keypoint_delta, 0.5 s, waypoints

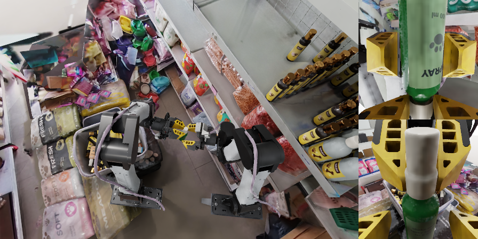R 42 758 247, -98 10 18, 18 4 98, 55. L 27 718 253, 95 24 -19, 18 8 98, 20. Camera 524, 2 92 39, 100 -2 0

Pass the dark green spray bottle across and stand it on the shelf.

R487505501501501509503504499 L500500500496498481504501520
